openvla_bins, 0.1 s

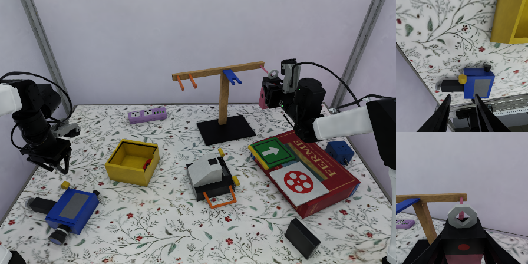R 244 -161 834, -27 -64 72, 96 -18 20, 50. L -385 102 693, 2 76 65, 97 14 -20, 42. Camera 647, -1 -76 -65

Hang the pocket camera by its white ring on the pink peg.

128 128 128 128 129 127 96 128 128 128 128 128 128 114
